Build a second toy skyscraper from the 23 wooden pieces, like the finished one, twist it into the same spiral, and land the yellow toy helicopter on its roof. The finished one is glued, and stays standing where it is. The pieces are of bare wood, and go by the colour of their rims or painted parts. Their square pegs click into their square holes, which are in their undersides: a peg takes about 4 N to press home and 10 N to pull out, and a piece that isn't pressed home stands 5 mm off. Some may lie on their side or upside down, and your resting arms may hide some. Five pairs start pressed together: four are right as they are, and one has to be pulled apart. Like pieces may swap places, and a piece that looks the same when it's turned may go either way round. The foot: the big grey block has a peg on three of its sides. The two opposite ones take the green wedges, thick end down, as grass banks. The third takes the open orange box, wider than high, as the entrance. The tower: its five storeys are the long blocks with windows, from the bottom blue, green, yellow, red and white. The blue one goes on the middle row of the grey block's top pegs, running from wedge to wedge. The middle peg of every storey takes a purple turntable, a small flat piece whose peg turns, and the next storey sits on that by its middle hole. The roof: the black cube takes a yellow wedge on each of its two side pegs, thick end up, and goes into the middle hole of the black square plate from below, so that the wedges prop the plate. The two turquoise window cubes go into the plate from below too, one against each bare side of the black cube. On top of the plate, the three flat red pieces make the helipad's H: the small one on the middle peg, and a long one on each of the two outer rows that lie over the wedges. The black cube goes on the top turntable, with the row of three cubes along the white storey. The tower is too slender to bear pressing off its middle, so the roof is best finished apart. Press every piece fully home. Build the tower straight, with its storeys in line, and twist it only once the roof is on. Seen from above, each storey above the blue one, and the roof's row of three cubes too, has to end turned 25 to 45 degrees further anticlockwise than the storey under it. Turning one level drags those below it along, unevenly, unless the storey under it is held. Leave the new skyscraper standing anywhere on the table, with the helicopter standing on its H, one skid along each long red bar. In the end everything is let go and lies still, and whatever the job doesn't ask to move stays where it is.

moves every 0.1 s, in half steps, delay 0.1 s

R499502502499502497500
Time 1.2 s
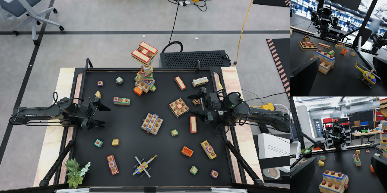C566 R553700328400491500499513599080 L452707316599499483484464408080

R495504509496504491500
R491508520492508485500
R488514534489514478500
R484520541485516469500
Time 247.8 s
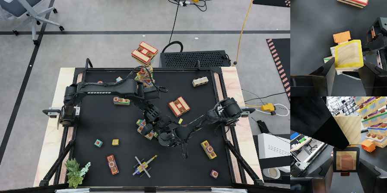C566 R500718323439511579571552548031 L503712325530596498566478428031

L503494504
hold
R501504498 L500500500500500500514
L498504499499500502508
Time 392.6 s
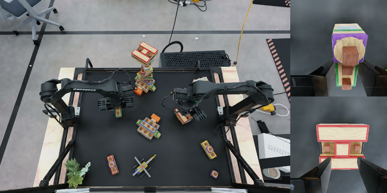C566 R558727331500600500450500587038 L459737335497600496600503501031

L501510489500560504490
L501508489500560504490
L501508489500560504490
L502508488500562504490
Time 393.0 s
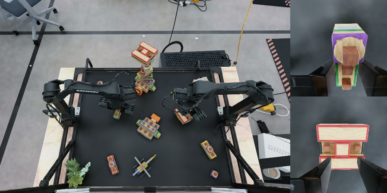C566 R558727331500600500450500587038 L460739333494600497592504461031

L502508488497562505490
L501508489497560505490
L500508488497558505490
L499508490497556505490
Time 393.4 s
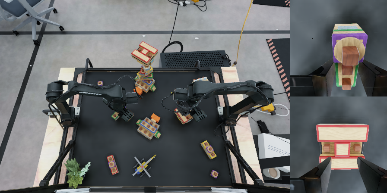C566 R558727331500600500450501587038 L460740331490599498568505427031

L500508491497554505490
L500508491495552504490
L500508491495550504490
L501506494495546504490
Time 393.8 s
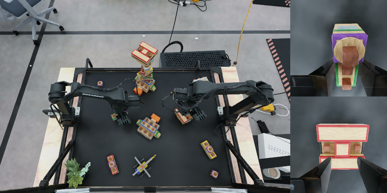C566 R558727331500600500450501587038 L460742329486599498534503406031

L499506493498542504490
L499506493498538504490
L499506493498534504490
L500504496498528504490
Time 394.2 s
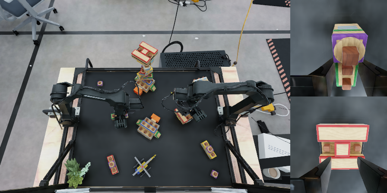C566 R558727331500600500450501587038 L460743327484599500511502401032

L499504497498522504490
L499502497496516503490
L500502500497510501490
hold
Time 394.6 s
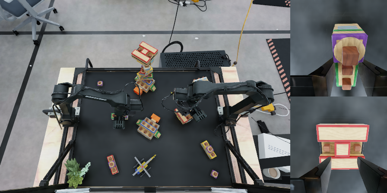C566 R558727331500600500450501587038 L460743327483599500499500400032

hold
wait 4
L501504498
L500510500
L498512499
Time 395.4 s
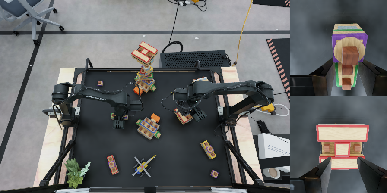C566 R558727331500600500450501587038 L460744327482598500499500400032

L500510500
L498512499
L500510500
L500510500
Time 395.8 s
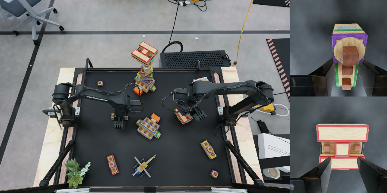C566 R558727331500600500450501587038 L460746327482598500499500400032

L502510501
L501510498
L502508501
L502504501
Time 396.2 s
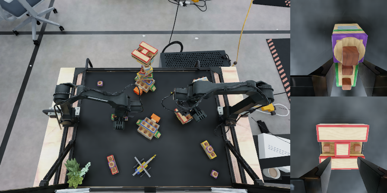C566 R558727331500600500450500587038 L460748327482598500499500400032

L499504502
L500506500
L500506500
hold
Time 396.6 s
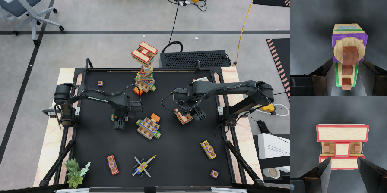C566 R558727331500600500450500587038 L460748327482598500499500400032

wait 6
L498502499502500501515
L502500501500500500515
L500502500500500500513
hold
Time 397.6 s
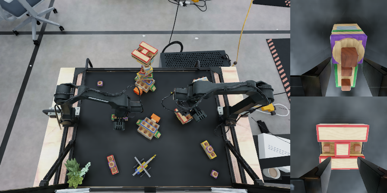C566 R558727331500600500450500587038 L460749327482598500499500400045

hold
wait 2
L502486501
L503476499
L504474500
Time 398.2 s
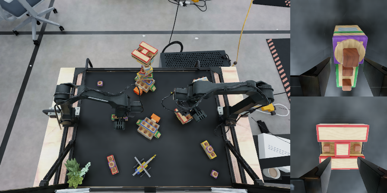C566 R558727331500600500450500587038 L460747327483599500499500400045

L502476501
L503474499
L504472500
L499482502500500484500
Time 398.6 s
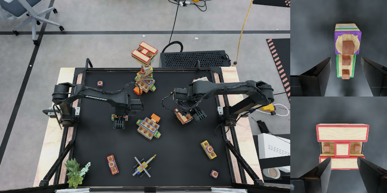C566 R558727331500600500450500587038 L461742327483599500499500400045

L500488500499500465500
L500492500500500459500
L500490500500500459500
L498490499500500459500
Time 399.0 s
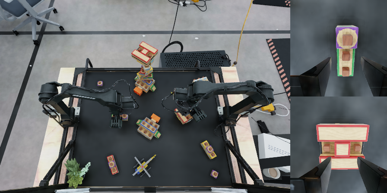C566 R558727331500600500450501587038 L460740327507600500500500400045

L500490500500500459500
L498490499499500461500
L497490501499500461500
L500488500500500459500
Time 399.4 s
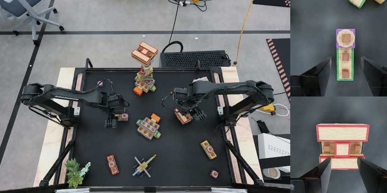C566 R558727331500600500450501587038 L460738327535594499500499400045

L498488499501502460500
L498490499501500460500
L499488502500500459500
L500492500500500475500
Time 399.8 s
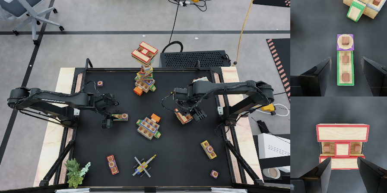C566 R558727331500600500450501587038 L460736327562579500500500400045

L498498499499500493500
hold
hold
hold
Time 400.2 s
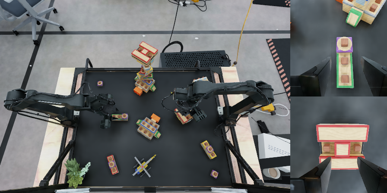C566 R558727331500600500450500587038 L459736327563578499499500400045

hold
L504510500
L509518500
L507524499
L506520501
L504520500
